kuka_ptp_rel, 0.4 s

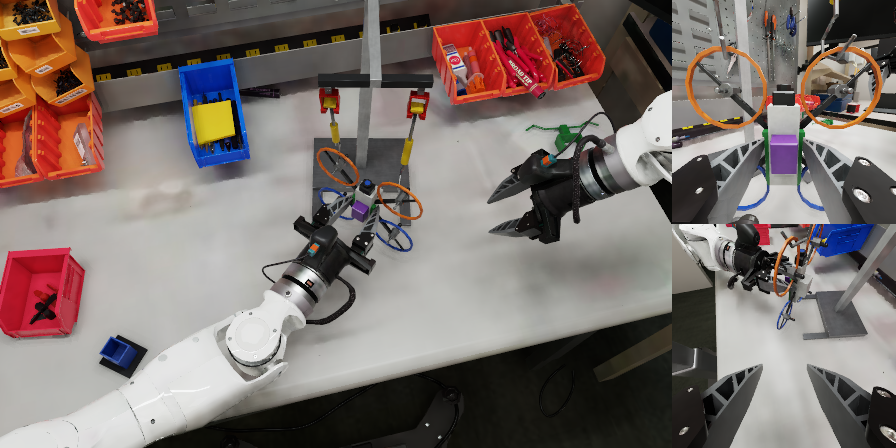R joints 73 -43 -88 -90 83 3 65, 436 -252 169, 19 58 -79, 96 -30 1, 50. L joints 16 -39 12 -111 -69 -19 17, 523 -59 124, 68 -74 -2, -74 -68 0, 39. Camera 85 87 916, 46 -10 -88, -22 -98 0

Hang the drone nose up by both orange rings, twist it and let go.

R: GRIP(50.8)
L: PTP_REL {A1 2.13, A2 5.05, A3 -0.73, A4 -4.42, A5 2.29, A6 -0.50, A7 -0.04}
L: GRIP(79.3)
